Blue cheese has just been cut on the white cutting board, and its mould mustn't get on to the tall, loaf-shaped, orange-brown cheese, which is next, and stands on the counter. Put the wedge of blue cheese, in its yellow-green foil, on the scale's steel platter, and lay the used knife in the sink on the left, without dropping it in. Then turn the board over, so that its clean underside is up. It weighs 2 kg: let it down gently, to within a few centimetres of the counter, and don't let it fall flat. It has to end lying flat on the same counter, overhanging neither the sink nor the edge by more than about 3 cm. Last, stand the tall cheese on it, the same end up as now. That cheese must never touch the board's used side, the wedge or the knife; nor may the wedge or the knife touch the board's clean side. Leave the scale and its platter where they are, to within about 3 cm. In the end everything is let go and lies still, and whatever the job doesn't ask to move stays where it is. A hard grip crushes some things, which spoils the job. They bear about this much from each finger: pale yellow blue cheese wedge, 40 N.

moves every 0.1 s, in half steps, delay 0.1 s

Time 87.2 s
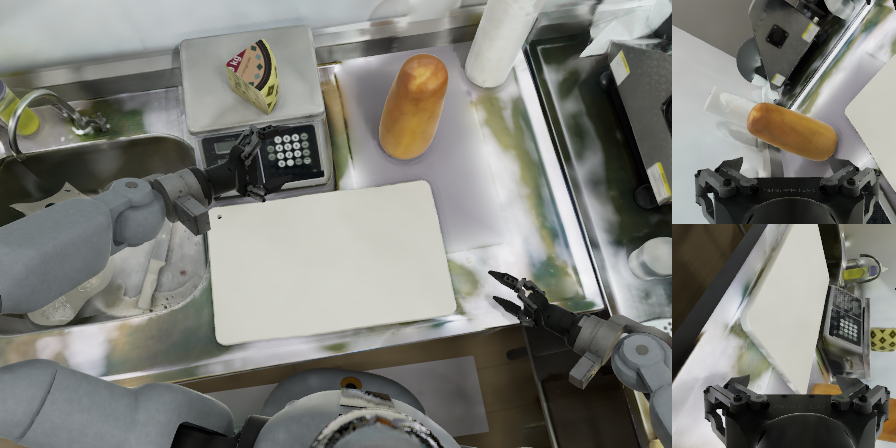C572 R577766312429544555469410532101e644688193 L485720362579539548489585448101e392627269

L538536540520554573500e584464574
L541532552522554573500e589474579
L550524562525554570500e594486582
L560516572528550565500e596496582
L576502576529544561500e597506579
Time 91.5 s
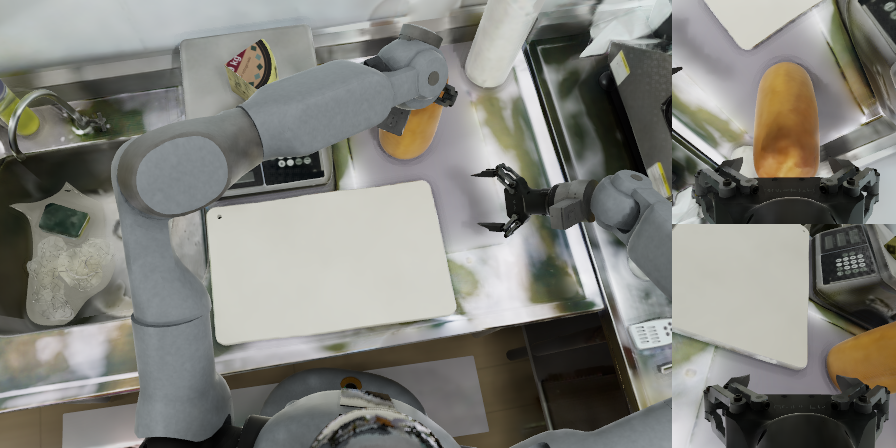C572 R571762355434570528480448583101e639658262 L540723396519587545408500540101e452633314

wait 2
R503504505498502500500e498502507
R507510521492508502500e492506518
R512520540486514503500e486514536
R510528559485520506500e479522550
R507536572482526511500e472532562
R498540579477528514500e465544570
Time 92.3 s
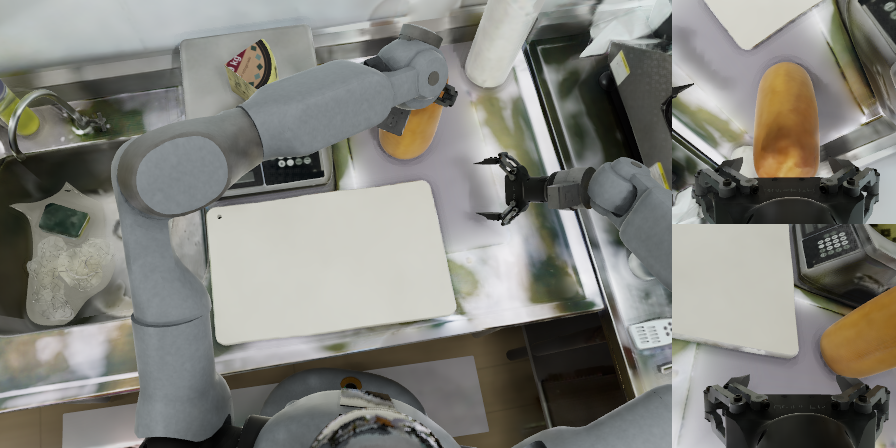C572 R573766364434569529494456590101e636662270 L540723396519587545408500540101e452633314

R488544585475528516500e460556573
R474542587477528522500e454566573
R462540581477528526500e452572567
R455538577478526528500e450576559
R447532568480522529500e449576551
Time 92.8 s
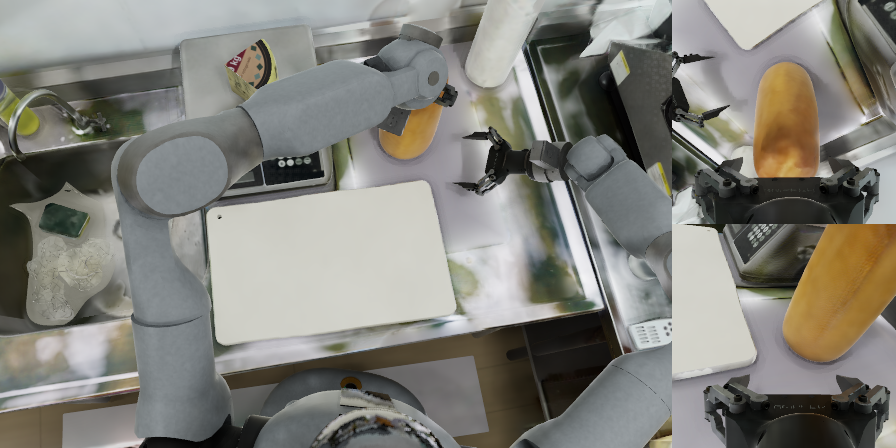C572 R565775384428562532524480595101e626676287 L540723396519587545408500540101e452633314

R450526557484520528500e452572540
R457520545488518526500e461562528
R469516532490512519500e470548520
R480510519495506512500e480532511
R494504510499504504500e491514504
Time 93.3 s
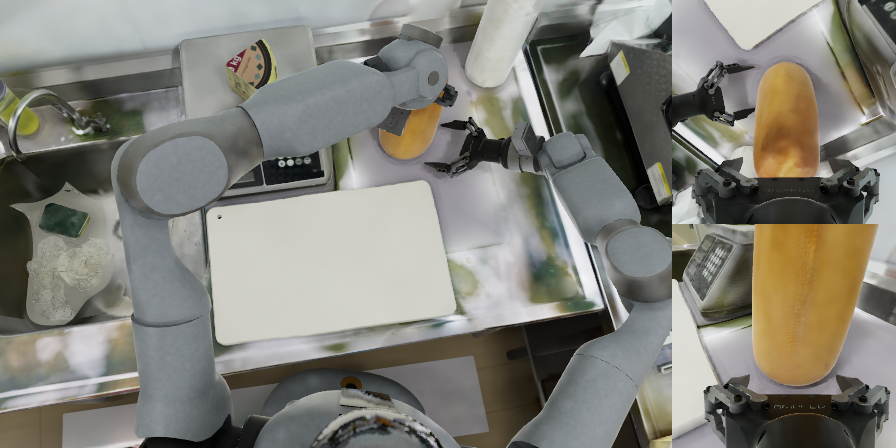C572 R554780396421549536541499591101e616691295 L540723396519587545408500540101e452633314

hold
hold
hold
hold
R498500500 L500504502
R496504501 L501508504
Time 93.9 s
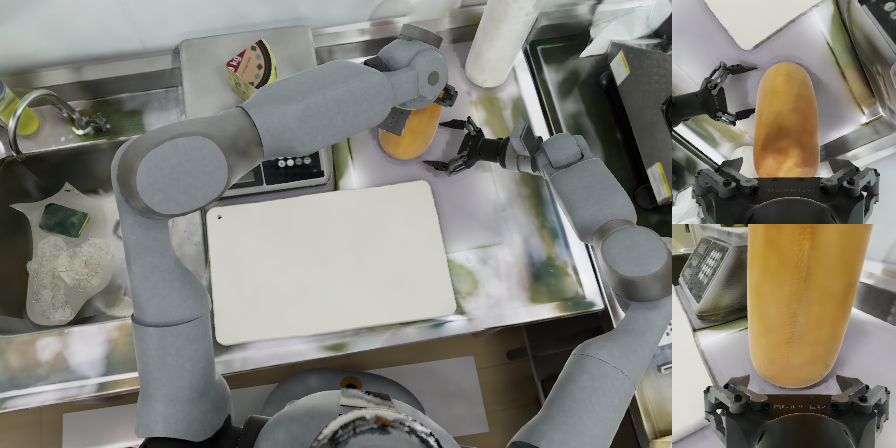C572 R554780397421548537542500591101e615692296 L540723396519587545409500540101e452634314

R494506501 L501508506
R494506501 L500506508
R494506501e482494512 L499508506e493520512
R495506503e481492515 L498508507e491522513
R496510501 L499508504
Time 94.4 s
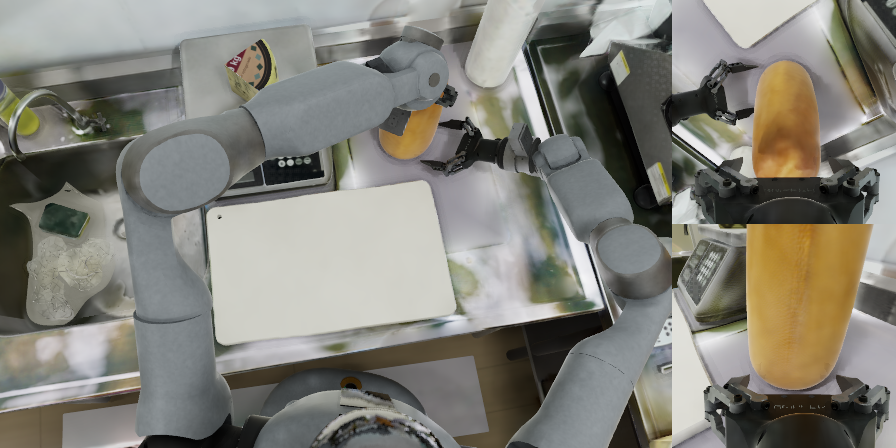C572 R552781397420548537542500591101e614692297 L541725398519587545409499541101e452636315

R497506503 L499504506
R497506503 L499506506
R494506501 L499508506
R494506501 L499508506e496516509
R494506501e482496512 L499506506e494518510
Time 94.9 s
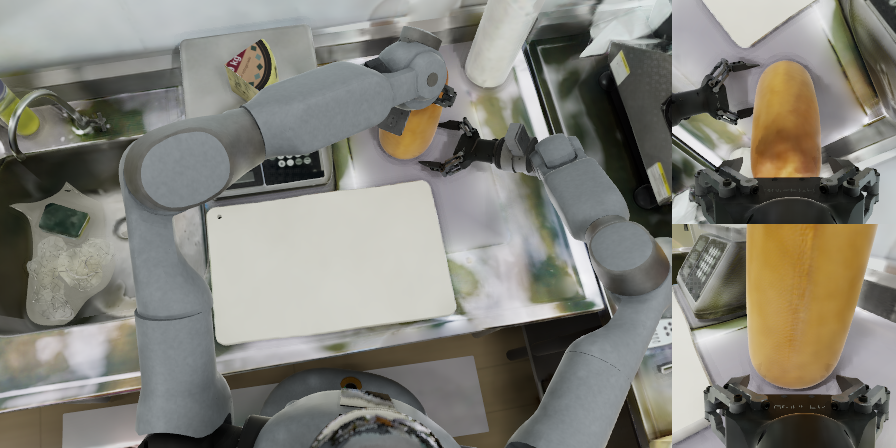C572 R552782397421548537542500591101e612692298 L541727399519587545409499541101e452638317

R496506501e484494512 L499502504
R500506498 L499500502
L497500503
L497500503
L497498503
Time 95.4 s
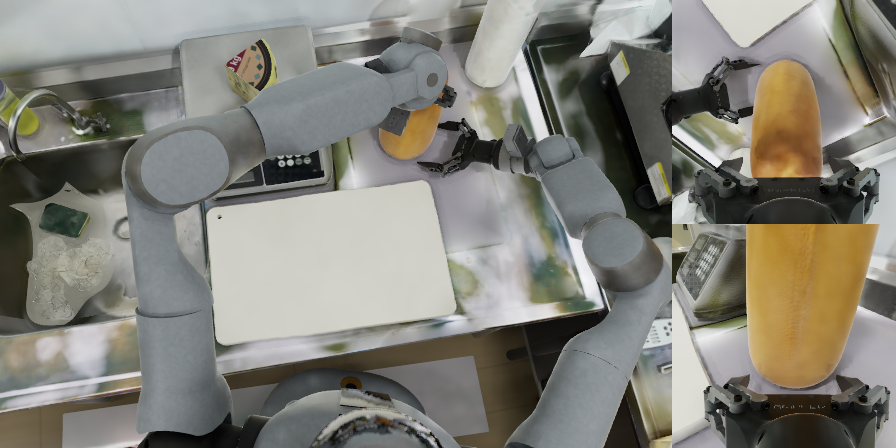C572 R551783397421548537542500591101e610691299 L541728399519587545409499541101e452640318

L497498503
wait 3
R493506504 L503510505
R487512507 L505520511
R483516506 L507528511
R485516506 L505524511
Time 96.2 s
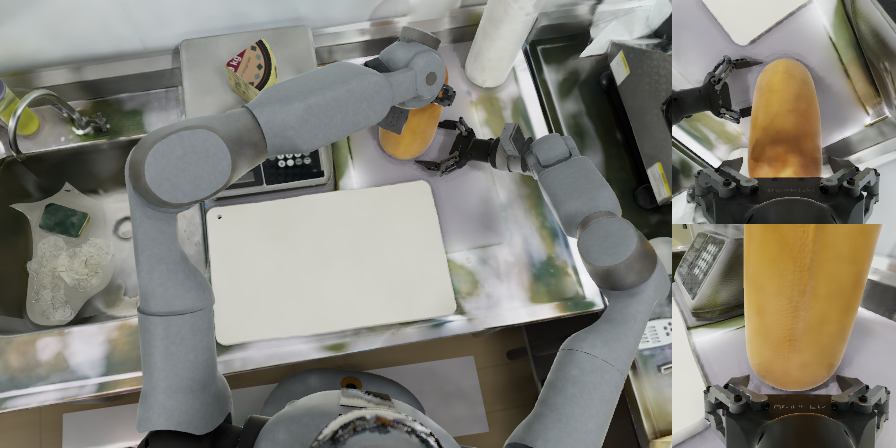C572 R550784399421548537542499591101e608692300 L541730401520587545409500540101e452642319

R487510505 L504522509
R488506503e480502511 L504518509
R486504503e480498511 L504518507e502522510
R488506501 L504516507e500522510
R488504501 L503516505
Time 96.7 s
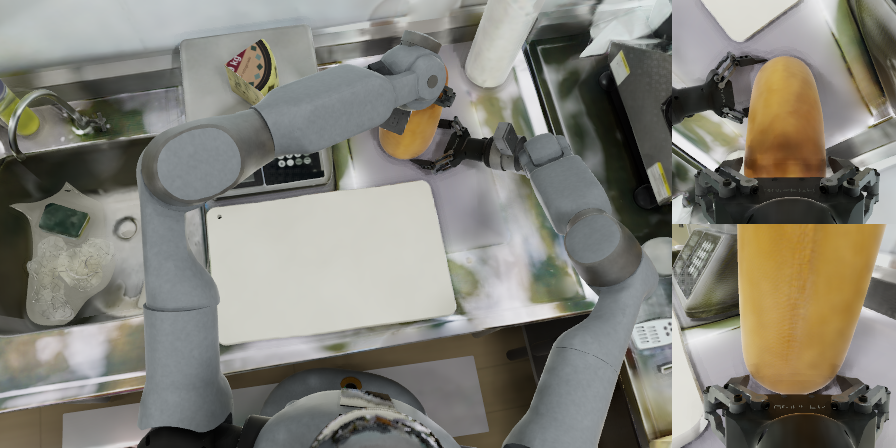C572 R547786400421548537542499591101e605693302 L542735403519587545409499540101e454646320

R487504499 L502512508
R487504499 L503510505
R485504499 L505512503
R485504499 L503512503
R485502499 L503510503
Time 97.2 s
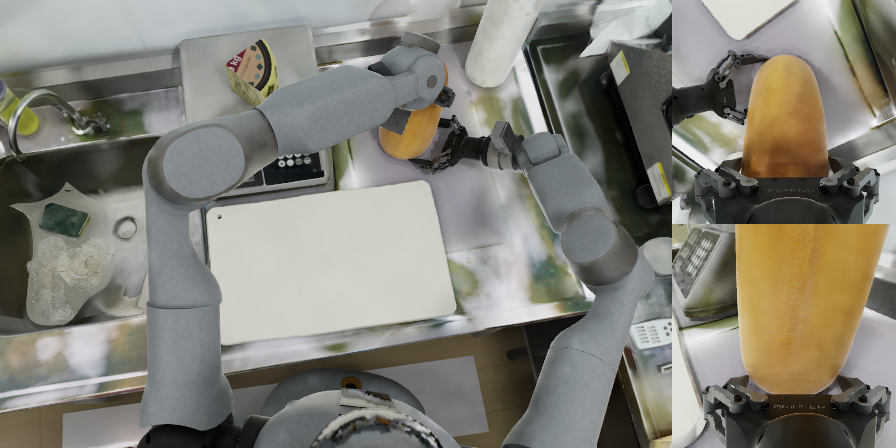C572 R546786401421549537542499591102e604694303 L543738404520587545408500540101e455649322

R485502499e481500509 L501508506
R484502500e481500509 L503510503e501516506
R484502500 L501512504e499518506
R484500502 L501512504
R484500502 L501508504
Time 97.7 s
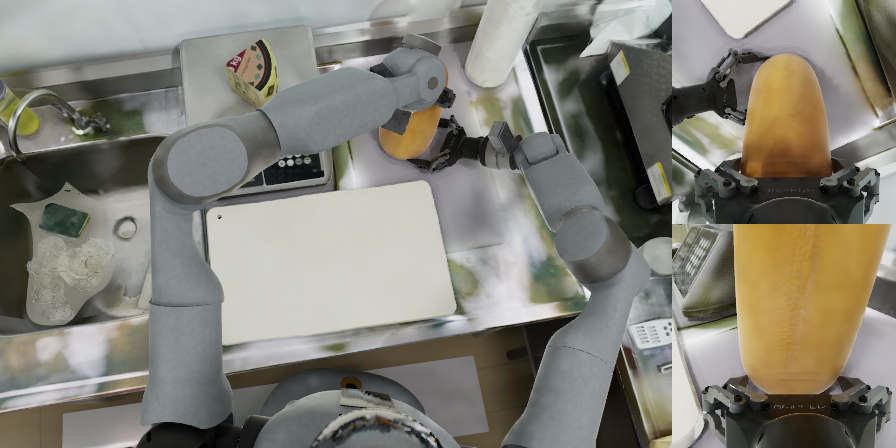C572 R546787401421549537542499591103e602693304 L544740405520587545409500540102e455651323

R482500500 L501510504
R482498500 L501510504
R480498503 L501512504
R482498500 L501510504
R482498500 L500508502
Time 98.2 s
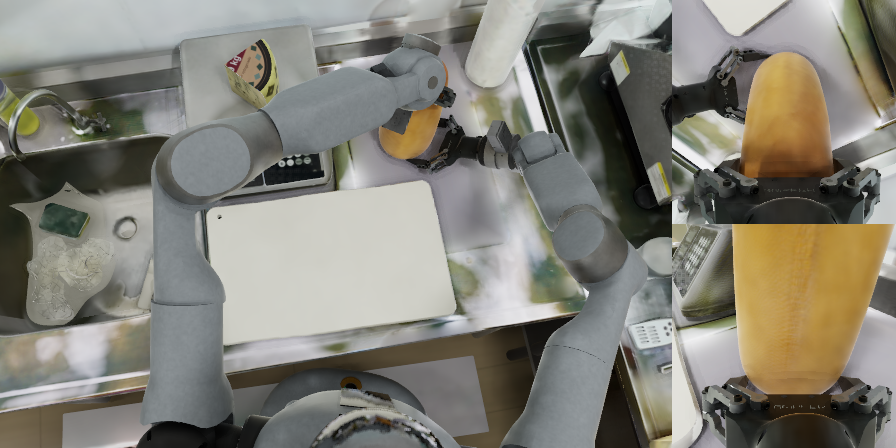C572 R545787401421549537542499591103e602694304 L544741406520587545409500540102e456652323

R484498500 L498508500
R484498500 L498506499
R484496500 L498506499
R484496500 L500504498
R484496500 L500504498
R485496499
R485496499
R485496499
R485496499
R485496499
R485496499
R485496499
R485496499499498502476 L500500500498500500460
R485496499499498502476 L500498500500500500460
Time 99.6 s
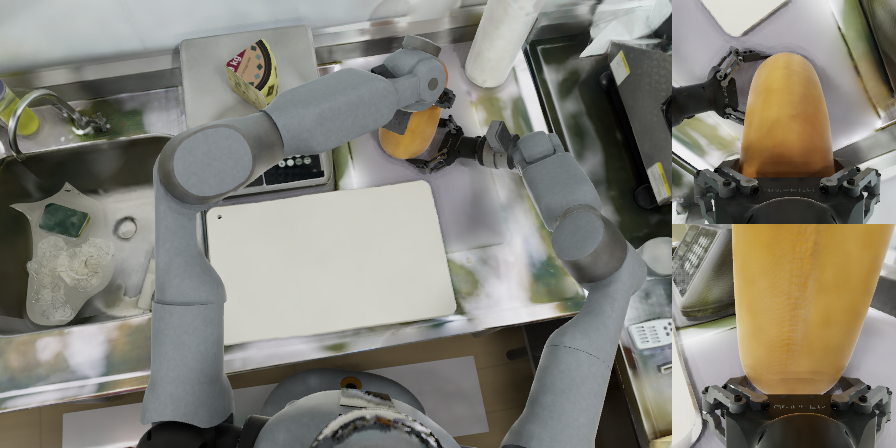C572 R545787402421549537542499591103e601694304 L544742407519587545409500540101e456653323

R486494501500498502477 L500498500500500498460
R486492501500500502477 L500500500500500498460
R485488499500500502478 L500498500500500500460
R485484499 L500496500
R485480499 L500494500
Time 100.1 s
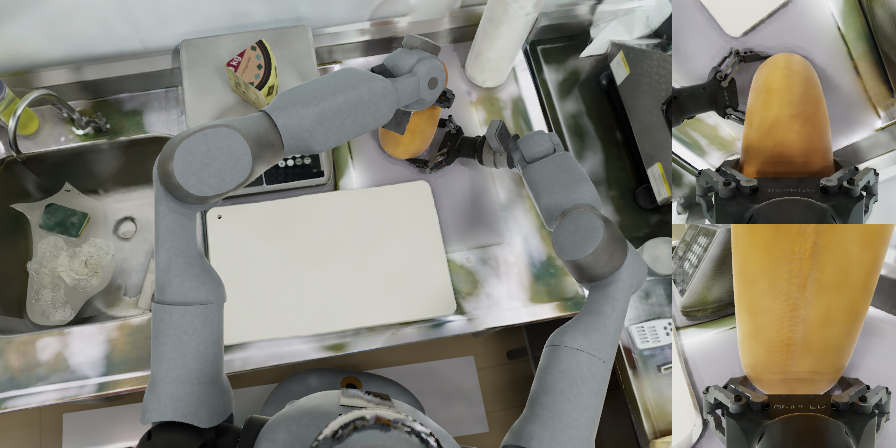C572 R545787401422550537543500590102e601693304 L544742406519587545409500541100e456653323

R486476501 L500490502
R486470501 L500486502
R488466503 L502482501
R489462505503498505490 L502476501
R489456507505498505490 L502470501e491496498
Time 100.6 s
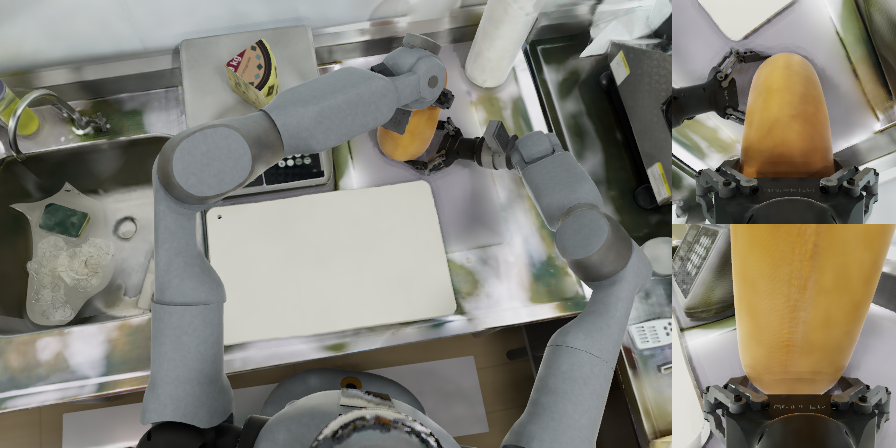C572 R544787400422551536542501591102e602691304 L543742405519588543409499540100e456652323

R489450507505498505490e501464504 L502462501e487492497
R492444510507500504490e502458501 L504456501
R490438511509500504490 L502450500505498497490
R490436509509502504490 L501446498505498497490
R494444516509502504490 L505456505505500495490
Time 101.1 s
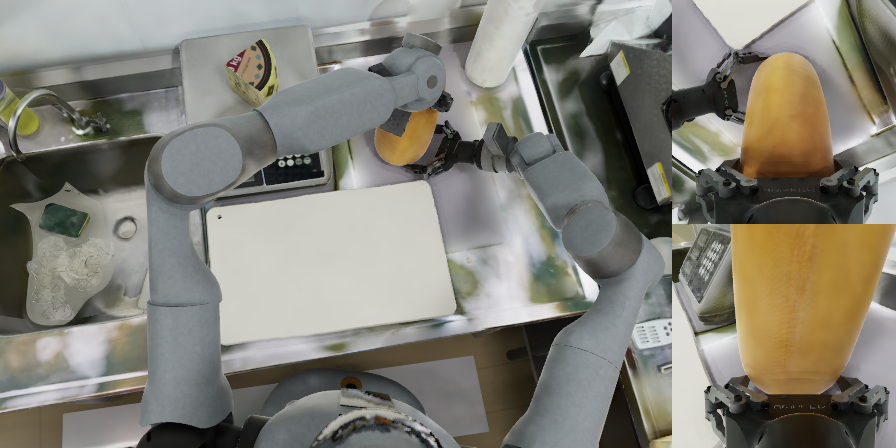C572 R542784395421552534541503591100e603685304 L542739402518589542409499541100e454651323

R495454522510500506490 L509464512505500495490
R495460524508500506490 L509470512505498497490
R493460524508502506490 L509470512505498497490
R494460526508502506490 L508470515505500497490
R494458526508502506490 L508470515505500497490
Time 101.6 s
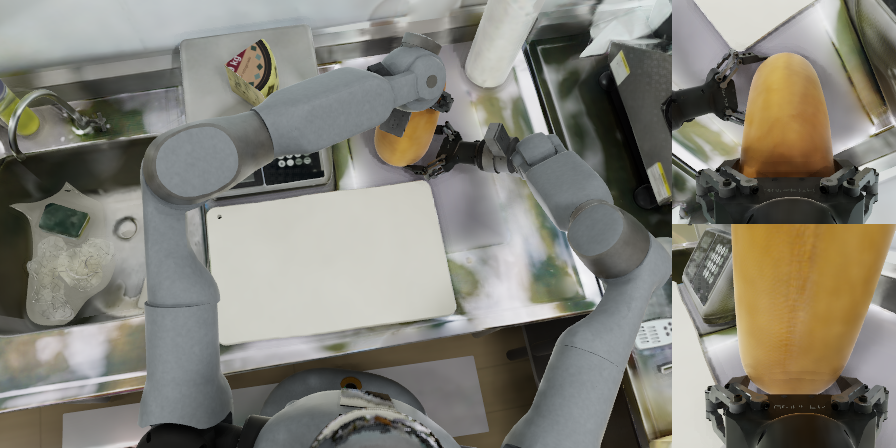C572 R542783395421552534541503591100e604683303 L542738401518589542409499541100e453650322

R495464522507502504490 L509474510503498495490
R495476514505500503490 L507486504
R493486506 L506496501
R493490504 L507500496
R493492504 L507500496
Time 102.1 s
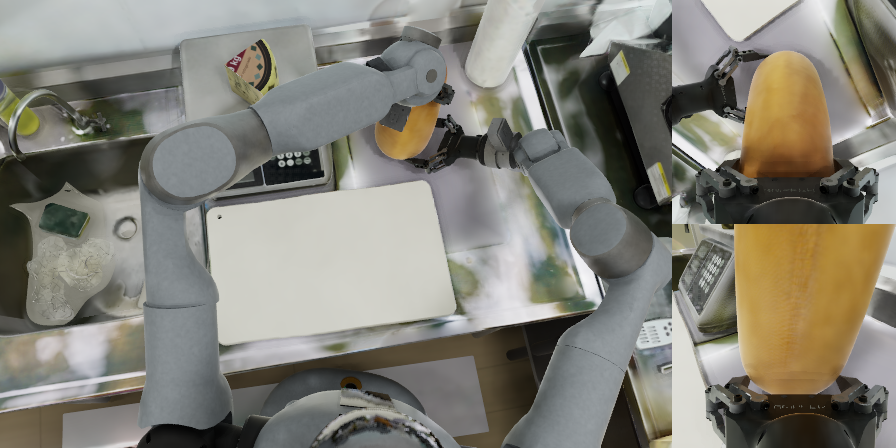C572 R543779397421550536542501591099e604682303 L542734404519588544408500540100e452649322

R493492504 L507500496
R493492504 L507500496
R493492504 L507500496
R493492504 L505500497
R493492504 L505502495
R492492502 L507502494
R492492502 L505502495
R492492502 L505502495
R487492491 L502502483
R485492481 L497502472
R485494473 L498502466
R489494472 L499504463
R487494470 L497504464
R487494470 L497504464
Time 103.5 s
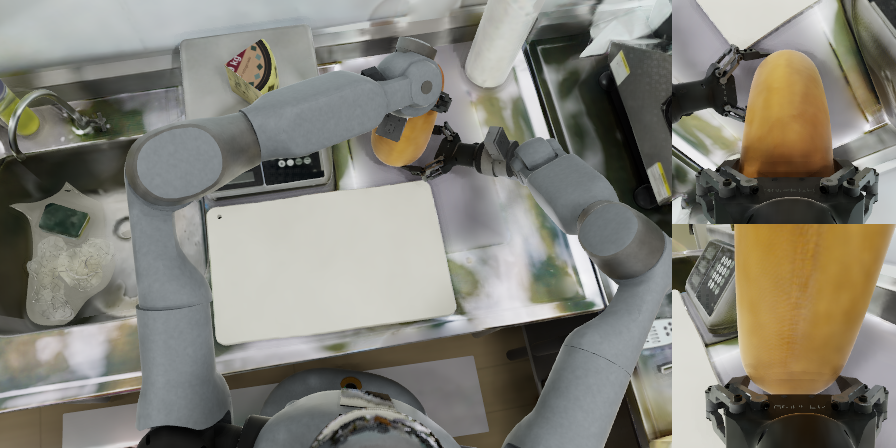C572 R540779392421549536542501591099e606678302 L540734399519587545408500539100e448647321

R488494474 L498504466
R488494474 L498504466
R487492472 L497502464
R489494470 L497502462
R489494470 L497504462
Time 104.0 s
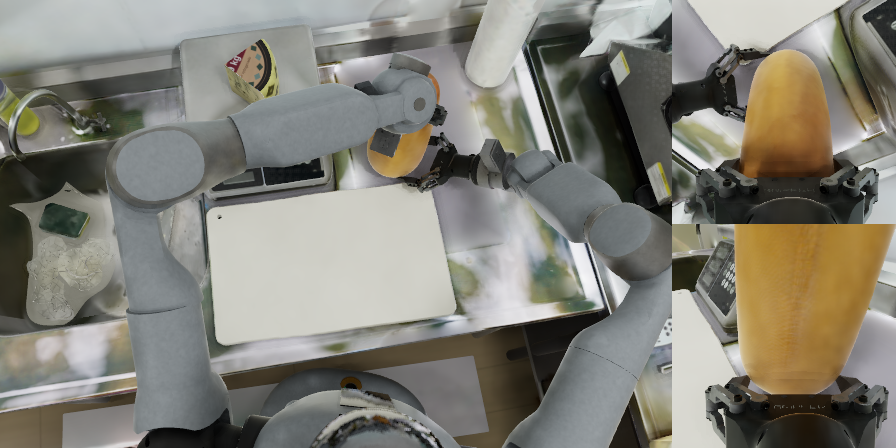C572 R538779385421549536542501591099e608674301 L537733392519587545408500539100e444645319

R489494470e521490485 L497504462
R489494470e525492484 L497504462
R485492473 L498502466
R483492473 L496502466
R485494473 L496504466
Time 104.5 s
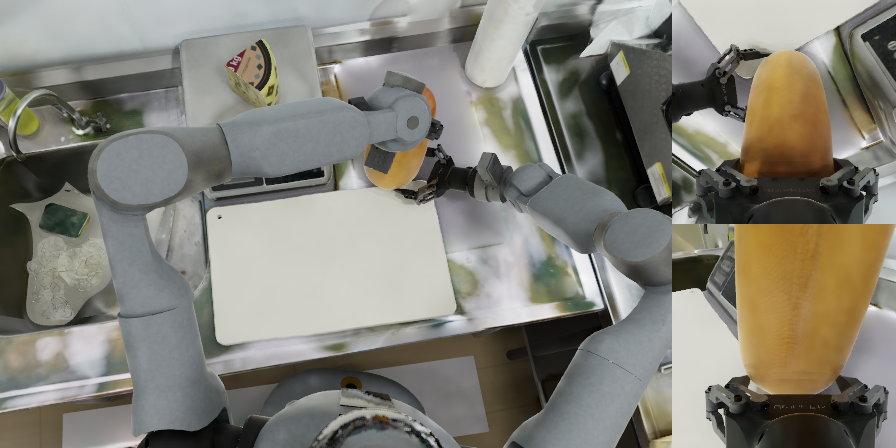C572 R536779379421549536542501591099e612671298 L535733385519587545408500539100e440643318

R487494470 L497506462
R488494468e523496484 L497504462
R487494470e524498482 L497504462
R485492471 L495504464
R483494471 L494504465
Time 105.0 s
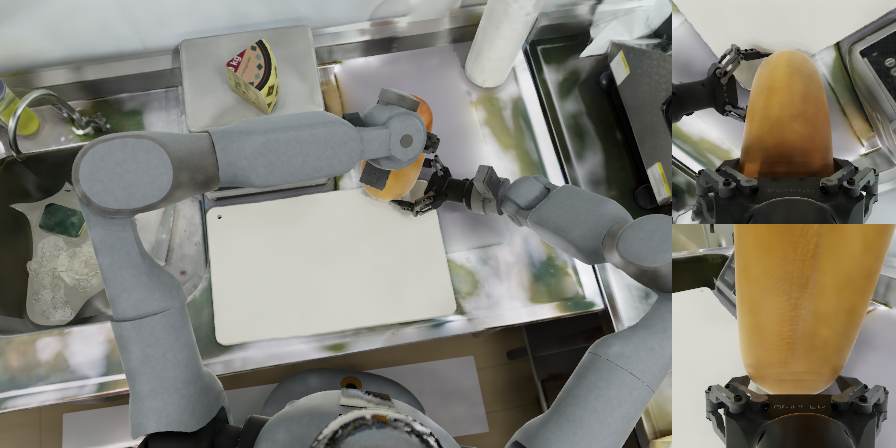C572 R534779372421550536542501591099e615669295 L533733378519587545408500539100e436642316

R487494470 L495504464
R487494470 L495506462
R486494468e522500482 L495506462
R486494468e524504480 L495504462
R484494469 L493504463
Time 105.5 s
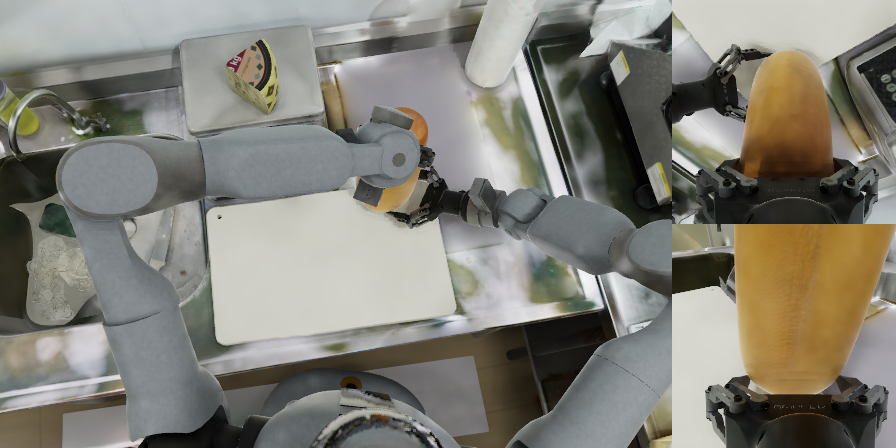C572 R531779365421550536542500591099e618668293 L531733371519587545408500539100e433640315

R482496467 L491506461
R485494471 L495506464
R489494470 L495506464
R488494468e521502483 L495506462
R486494466e522506482 L495506460
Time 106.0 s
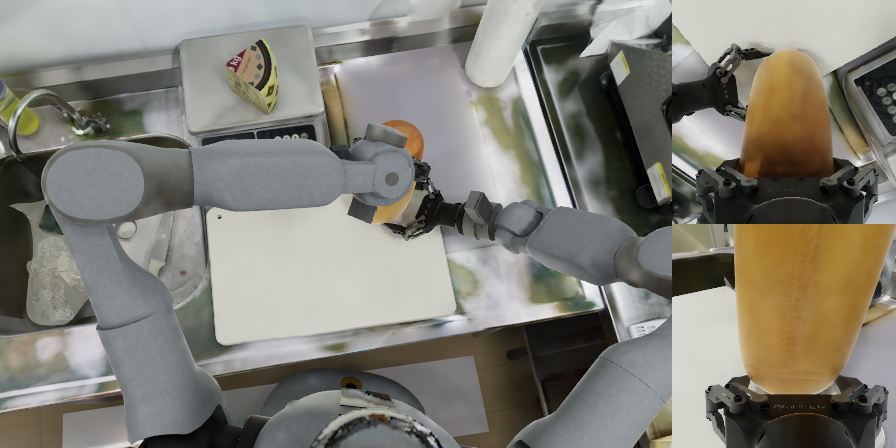C572 R529779358421550536542501591099e620667291 L529733365519587545408500539100e430639313

R482494467 L493506463
R481494465 L491506461
R484494467 L493506463
R487494470 L495506464
R489494480 L498506474
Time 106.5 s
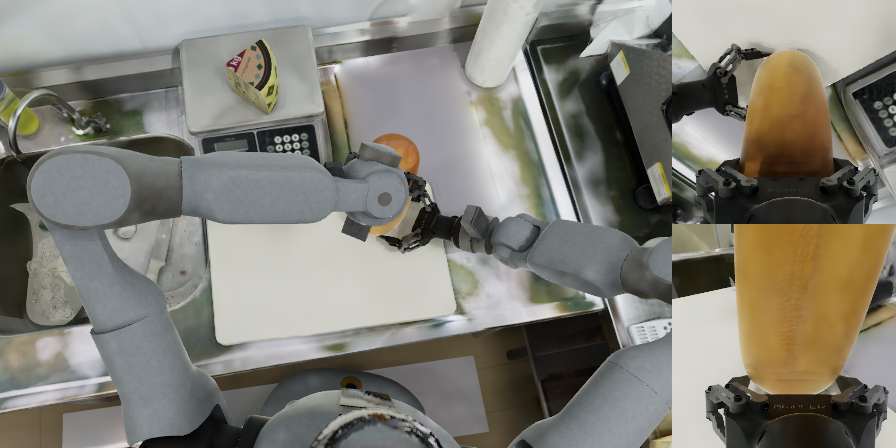C572 R526779352421550536542501591099e623667288 L526733358519587545408500539100e427638311

R489498482e514510488 L498508476
R491500481e516514488 L498508474
R488502476 L495510472
R487502479 L496510474
R489502480 L498508476
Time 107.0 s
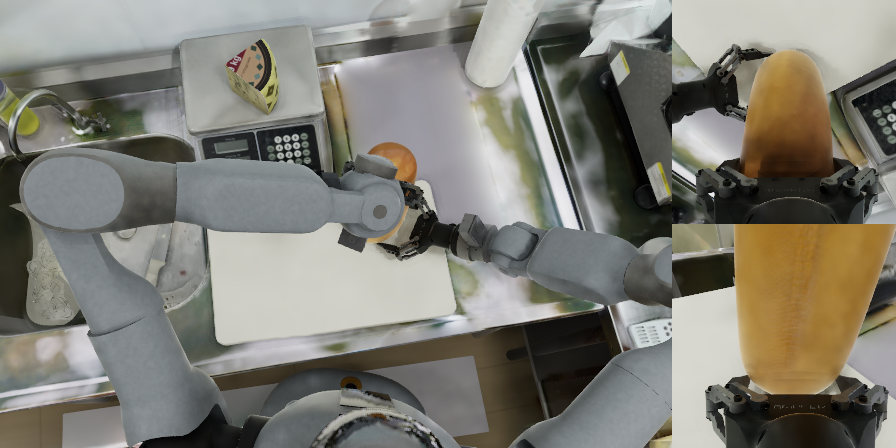C572 R525779348421550536542501591099e625668287 L525734354519587545408500539100e426638311

R491504481 L498508476
R491504481 L499508478
R491504481 L499508478
R494504483e512512491 L499508480
R495502487e512514489 L500506484
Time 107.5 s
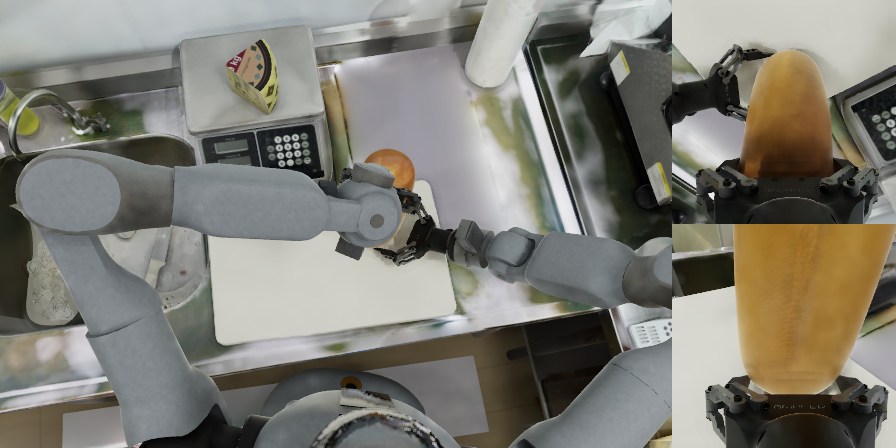C572 R524780346421550536541500591099e625669287 L524735351519587545408500539100e425637310

R498504490 L502508489
R499506494 L500510492
R501508494 L500512492
R502510493 L500512492
R504510493 L500512492
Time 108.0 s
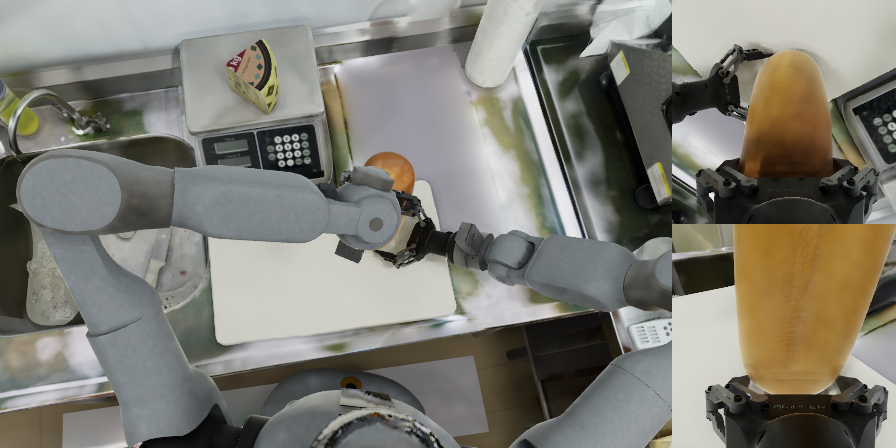C572 R524781345421549536541501591099e626671286 L524736350519587545408500539100e425638311

R504512493 L500514492
R505512495 L500514492
R506514492 L498514492
R506514492e510516491 L498514492
R504512493e510514491 L498512490
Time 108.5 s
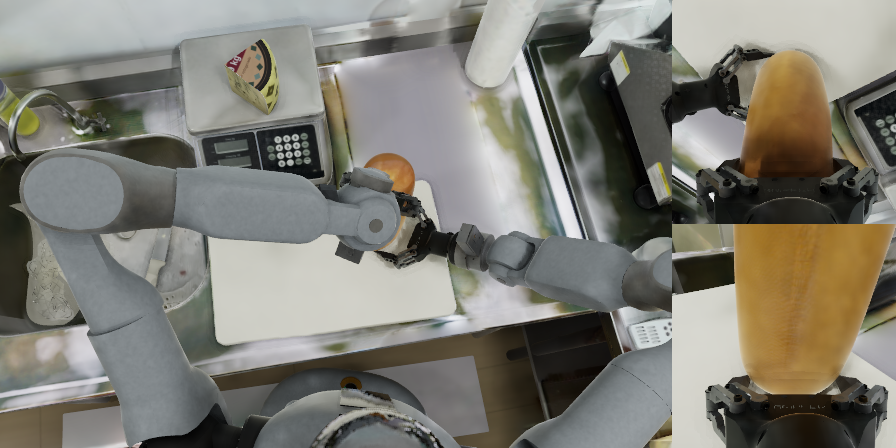C572 R524783345420549536541500591099e626672286 L525737350520587545408501539100e426638311

R504508493 L498510492
R504508493 L498510492
R504508493 L498510492
R502508493 L496510493
R502508493 L496510491
R502508493 L496508493
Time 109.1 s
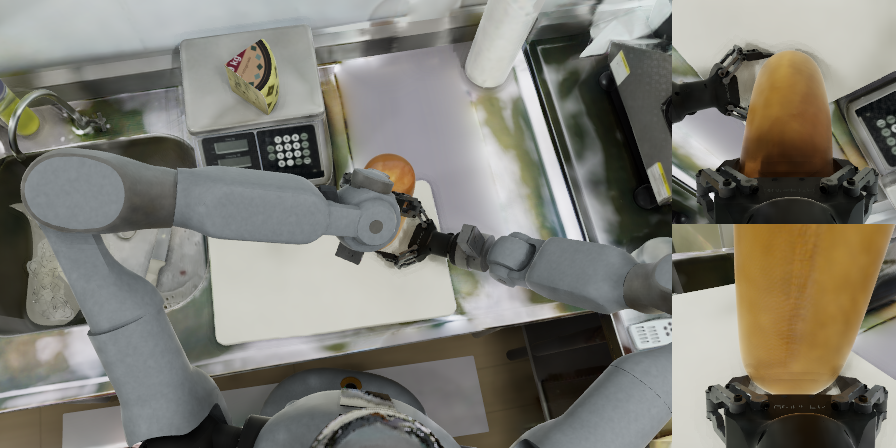C572 R525783345420548536541500591099e627674285 L525737350520587545408501539100e426639311

R502508493 L496508493
R502506493 L497508495
R501506494 L497508495
R501506494 L497506495
R501506494 L497506495
R501506494 L497506495
R501506494 L497506497
R501504496 L497506497
R501504496 L497506497
R501504496 L497506497
R501504496 L497506497
R501504496 L497506497
R501504496 L497506497
R499502496 L497506497
L497506497
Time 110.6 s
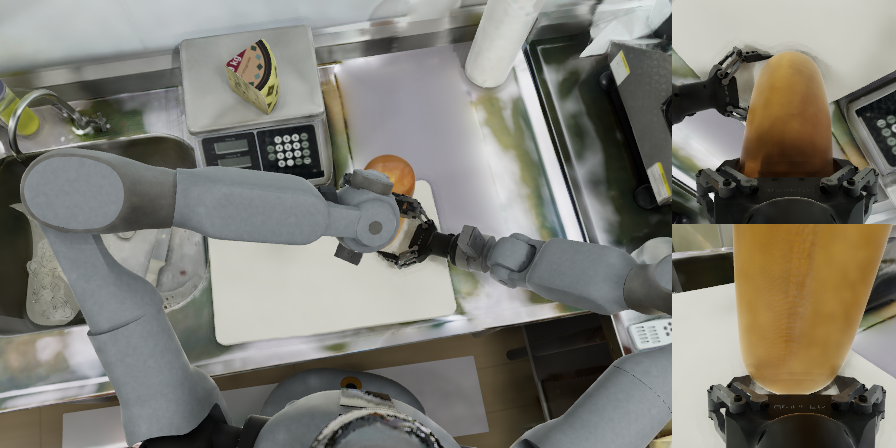C572 R525783345420548536542500591096e627674285 L525737350520587545408501540100e426639311

L497506497
L497506497
L497506497
L497506497
L497506497
L497506497
L499506496
L499506496
R498502499500500500514 L497506497500500502514
R498502499500500500507 L497506497
R498500499500500500505 L498506499
L502502500
